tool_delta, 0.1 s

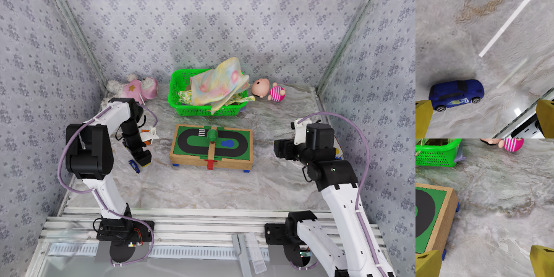R 275 644 417, -6 64 77, 100 -1 9, 70. L -283 794 438, 5 95 -31, 63 -27 -73, 87. Camera 869, -1 83 56, 100 1 0

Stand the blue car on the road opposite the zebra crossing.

L498482496528471487500
